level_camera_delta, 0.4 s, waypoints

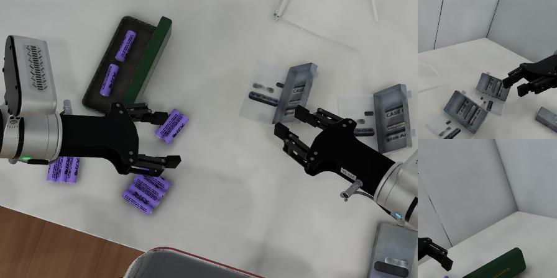R 111 857 221, -74 33 59, 67 33 66, 35. L -60 841 199, 86 51 8, 26 -29 -92, 59. Camera 1017, 0 97 23, 100 0 0

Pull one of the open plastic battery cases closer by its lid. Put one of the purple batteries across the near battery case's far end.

R512524505462534497499 L476534467484479541500
